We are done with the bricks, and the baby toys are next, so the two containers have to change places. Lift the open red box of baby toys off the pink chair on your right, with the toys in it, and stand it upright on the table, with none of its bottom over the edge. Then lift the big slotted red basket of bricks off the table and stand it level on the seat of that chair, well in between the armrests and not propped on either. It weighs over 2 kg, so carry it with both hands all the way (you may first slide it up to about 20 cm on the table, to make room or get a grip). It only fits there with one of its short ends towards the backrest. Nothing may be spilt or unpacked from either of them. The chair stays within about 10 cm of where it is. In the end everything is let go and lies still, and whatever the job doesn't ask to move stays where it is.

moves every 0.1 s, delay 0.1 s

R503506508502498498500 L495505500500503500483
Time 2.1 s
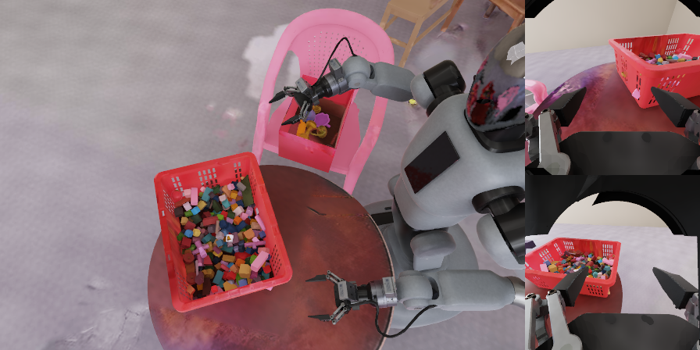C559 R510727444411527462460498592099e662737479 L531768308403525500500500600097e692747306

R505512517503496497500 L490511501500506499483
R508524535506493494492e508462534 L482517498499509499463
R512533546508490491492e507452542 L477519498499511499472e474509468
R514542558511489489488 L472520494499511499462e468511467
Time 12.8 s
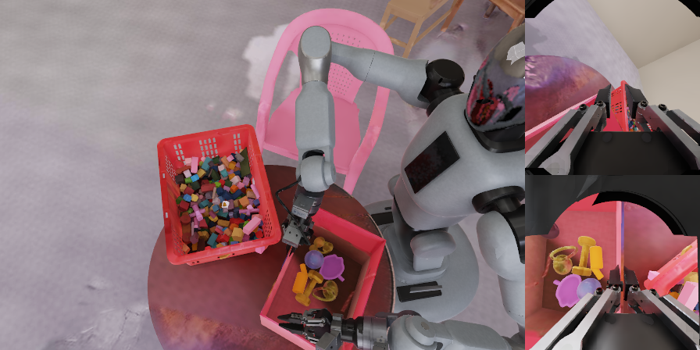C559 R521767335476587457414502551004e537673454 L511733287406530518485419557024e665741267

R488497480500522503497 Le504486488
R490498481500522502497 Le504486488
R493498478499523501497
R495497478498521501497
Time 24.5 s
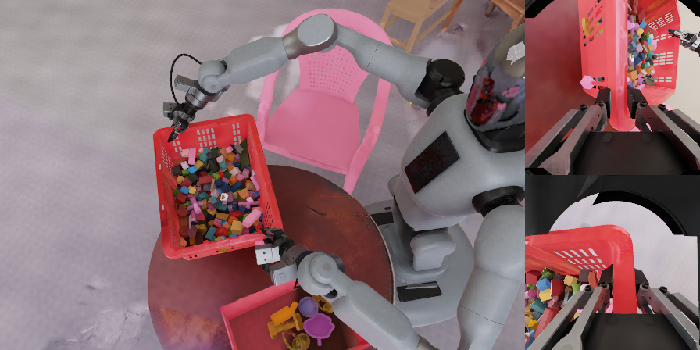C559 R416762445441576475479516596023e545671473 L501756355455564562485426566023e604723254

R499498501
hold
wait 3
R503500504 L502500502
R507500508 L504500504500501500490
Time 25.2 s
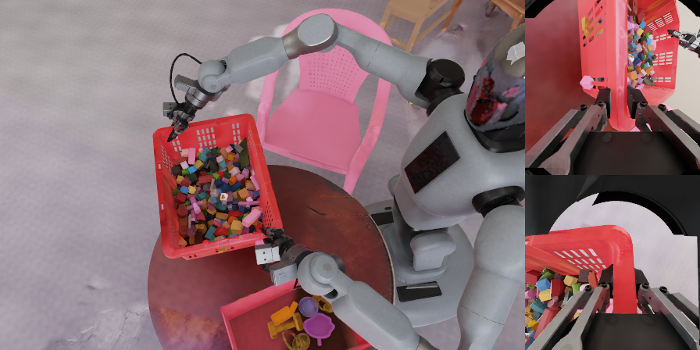C559 R417761446440576475479516596023e546671474 L501755355455564562485426565023e604723254

R514501514500502500490 L508501508500502500490
R519502518 L510503510500503500490
R526503523501503500490 L515504514500504499490e498494497
R530503527501504500490 L518505516499504499490e498493497
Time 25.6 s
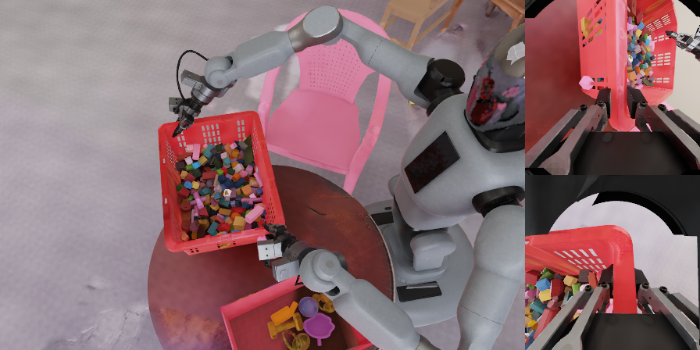C559 R423761453439575477482516597023e552668482 L504754359456563565488425565023e603723254

R536503530500504499490e529487531 L521505518499505499490
R539502533500504499490e533488531 L522505520499506499490
R542502536501505499490 L523505522499506499490
R543504536501505499490 L525506523499506499490
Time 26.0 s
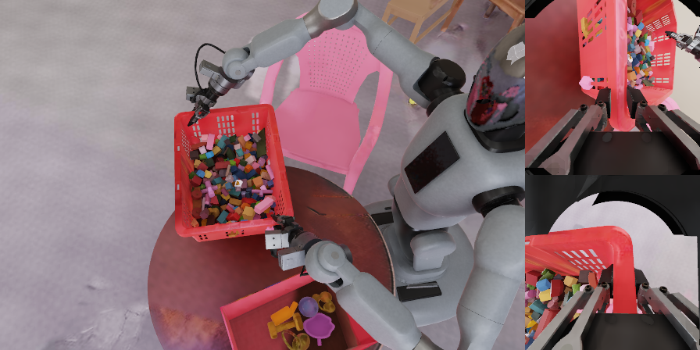C559 R437761467438576481490516598023e565665495 L511754367461563567492425566023e602722255

R543503535500505500490 L525506523499506499490
R542502535500505500490 L525506523499506499490
R542502535500505500490 L524506523499506499490e493500503
R542502534501505500490 L524506523499506499490e492499504
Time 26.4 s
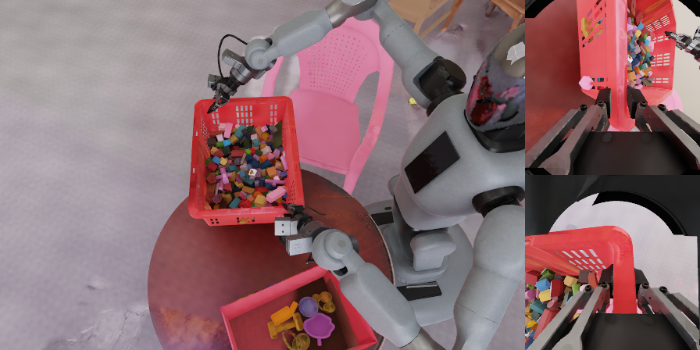C559 R454761482436576486497516599023e584667507 L520754377467563570498425566023e600724257

R542502534501505500490 L523506523498506500490
R541501533501505500490 L523505523498506500490
R541500533500505500490 L523505524499506500490
R541499533500504500490 L523505524499506499490
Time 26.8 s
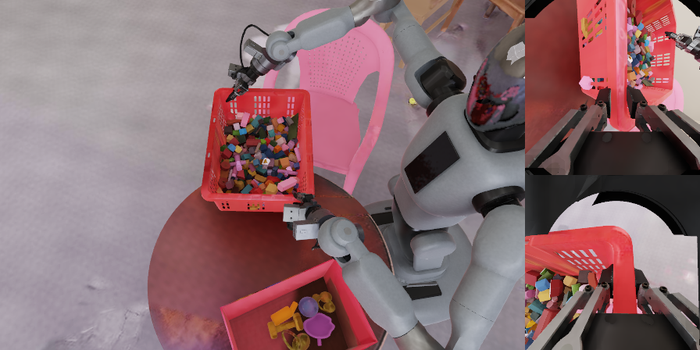C559 R472762497436576491506516599023e605677514 L528754387472563573503425566023e597725259

R538497533500504500490 L523505525499505499490
R536495532501504501490 L523505525499505500490
R536494533501504501490 L523505526499505500490
R537494534501504501490 L524505528499505499490
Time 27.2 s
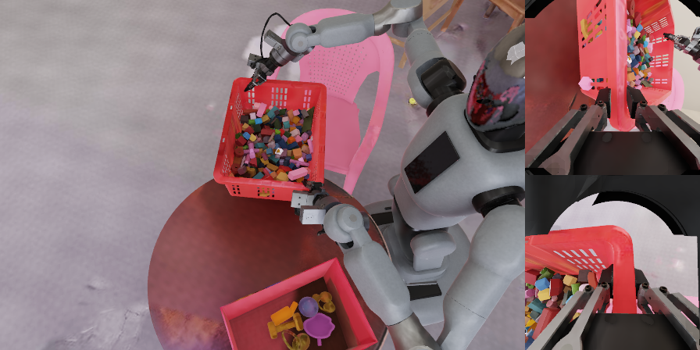C559 R488763512436576496512516598023e626690515 L536754397477563575508425566023e592728265

R538495535501504501490 L524505529498505499490
R538495535501504500490 L524506529498506499490
R538496535501503500490e533489495 L524506530499505500490
R537496536502503500490 L525506531499505500490
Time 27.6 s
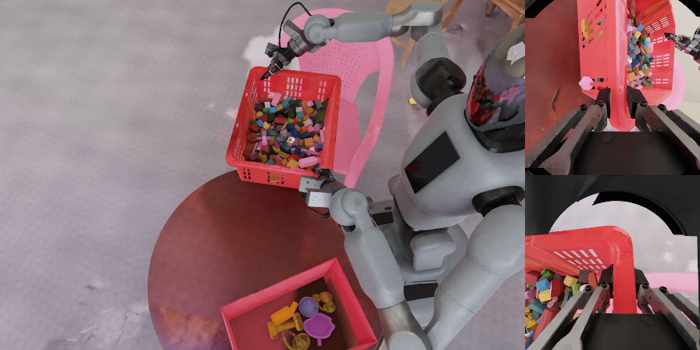C559 R504762527435576500519517597023e641692512 L544754410482563576512425565023e586731273

R538497537501503500490 L526505532499505499490
R538498537501503500490 L526505533499505499490
R537498538501503500490e520478495 L525505534499504499490
R536498539501503499490e516471497 L525506535499504499490e490515535
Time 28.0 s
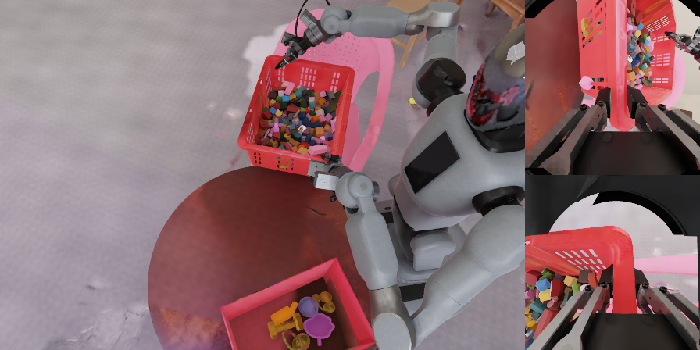C559 R519762542434575504524517596023e652689510 L554754423487563576516425565023e581735284

R536499540501502498490 L526506537499504499490e492515537
R536499540501502499490 L527506538499503500490
R537501540501503500490 L527507537499503500490
R536502540500503499490e504475499 L526508537499504499490
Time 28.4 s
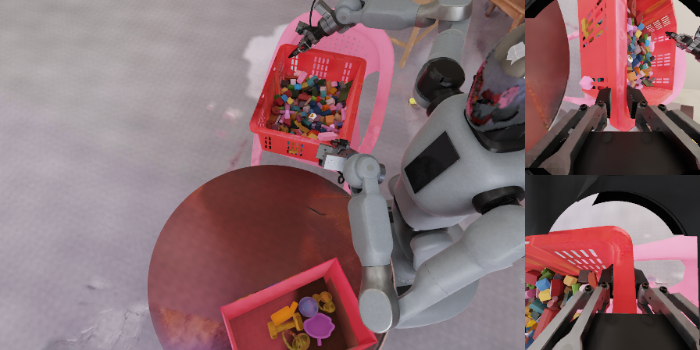C559 R536762561434575507529516594023e657682508 L564754440490563577519425564023e577740299

R534512538500502499490e496476503 L524516535499504499490
R531519535501502498490 L523524533499503499490
R525534526 L519537525
R520541520 L516544519499502499490
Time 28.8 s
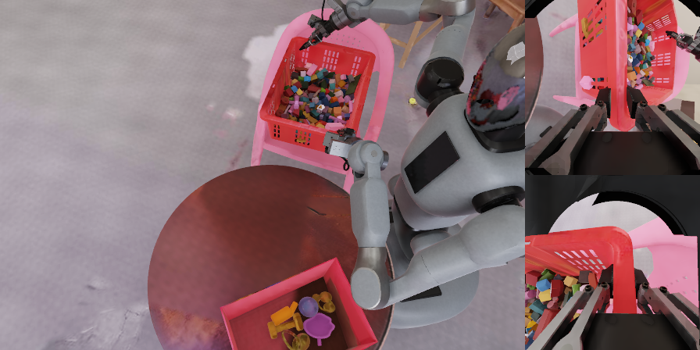C559 R546770574435575510532516594023e655680509 L571763452493563577521425563023e577743308

R511546510 L510549510
R507548506 L507550506
R504550502 L506552503
R503550502 L506552502
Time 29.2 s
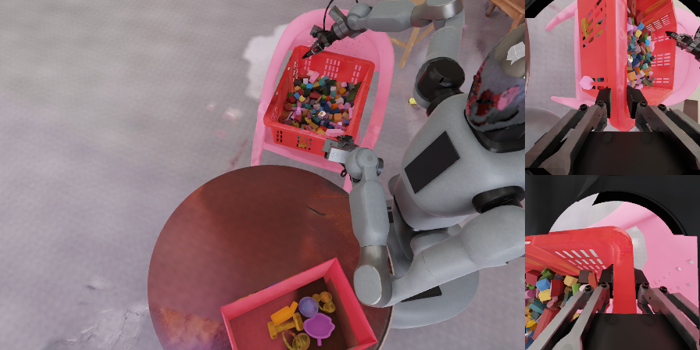C559 R548788577434575510532515594023e649686511 L572781455493563578522425562023e582748309

R503549501 L506551502
R504547502 L507549502e519515503
R503539501 L506543501e519514504
R503533501 L507537501
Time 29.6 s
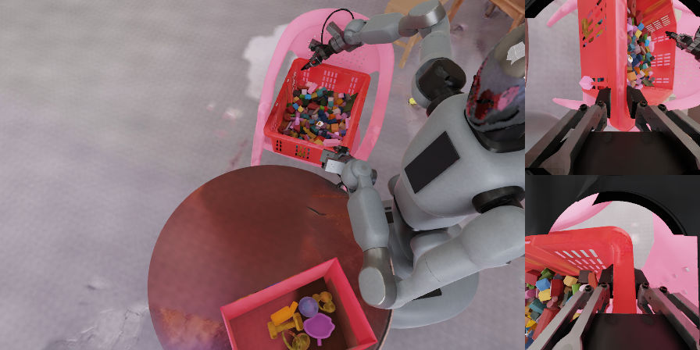C559 R549804578435575510532515593023e642693512 L572796456494563577522425563023e586751309

R500524500 L505529501
R499519500 L505524500
R499514500 L505519500
R500512500 L506517500
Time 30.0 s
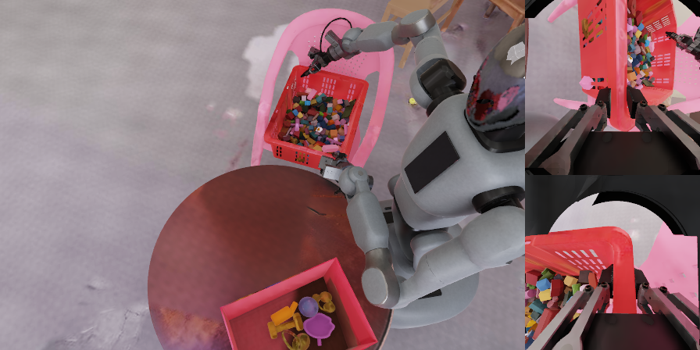C559 R549813578435575510532516593023e638700512 L572805456494563577521425563023e590754310

R501507500 L506511500e508506503
L506507500e507505502
R502500500 L506504500
R503500500 L506504500
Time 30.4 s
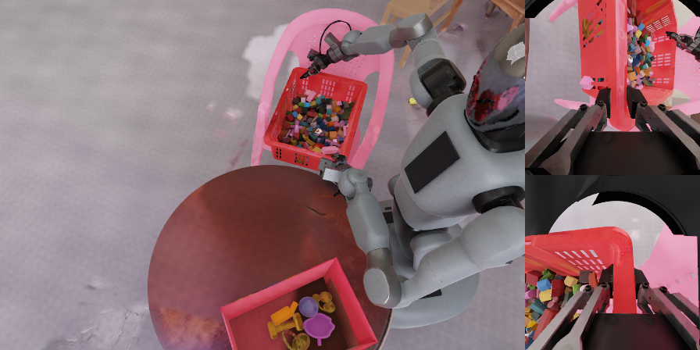C559 R548814578434575510532516593023e637702511 L572807456493563577521425563023e591754310

R503500500 L506504500
R502500500 L506504500
R502500500 L506504500
R502500500 L506504500
R502500500 L506504500
R502500500 L506504500
R502500500 L506504500
R502500500 L506504500
R502500500 L506504500
R502500500500500499514 L506504500499501500514
R502500500500500499512 L506504500499501500513
R503501499500500498510 L506503500499501500511
R505504495499499497500 L506504500
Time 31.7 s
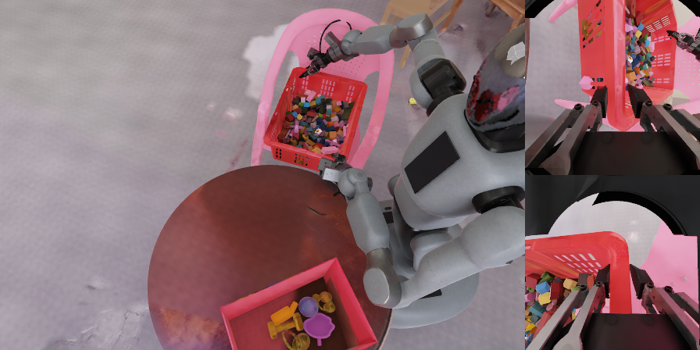C559 R548813580434574512533515593034e637702511 L572806457493563577522425563034e591755310

R503504493 L506504500
R502503495 L505504499
R502503497 L502503499
R503494499 L501495492
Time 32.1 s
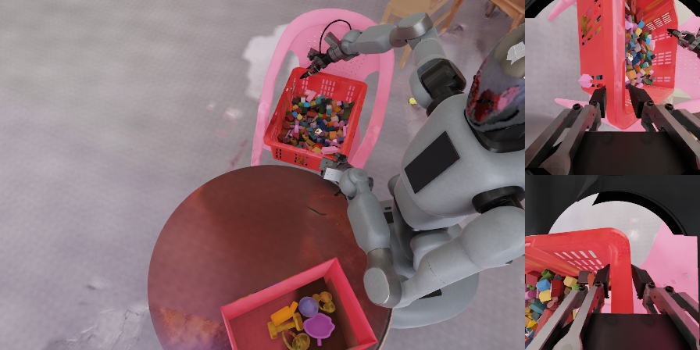C559 R549813579435576510533515593034e638699512 L574807456494564577522426563034e591754309

R504485500 L501487485
R506470502500500500506 L501470475500500500510
R508461502500499500506 L500458470501500500510
R508454503500499500512 L500448474502500501517e503494474
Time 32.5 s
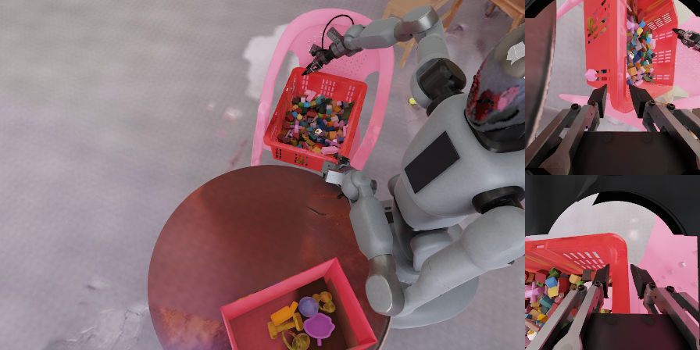C559 R552801580436576510532515593040e643691512 L574797445494565576521427564044e591753302

R506450502500500501509 L501445481502500501512e503496483
R505451502500500501514 L503452489502500500513
R504453501500500500510 L501465492501500501508
R501463500500500501511 L499482496501500501505
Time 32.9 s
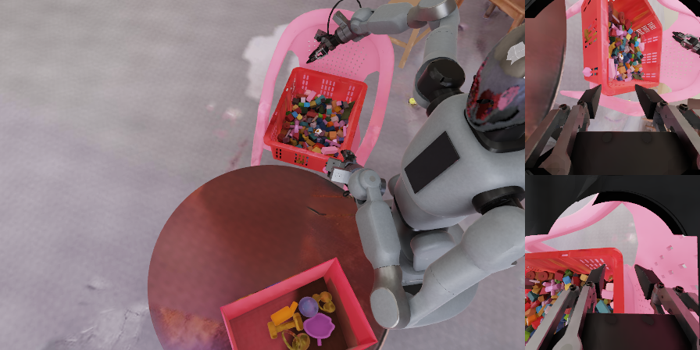C559 R554785580436576510533516593053e649682512 L575782441494564576521426564058e592751297

R501473501501500501506 L498492499
R501487500 L499498499
R500495500 L498498499
L498499499
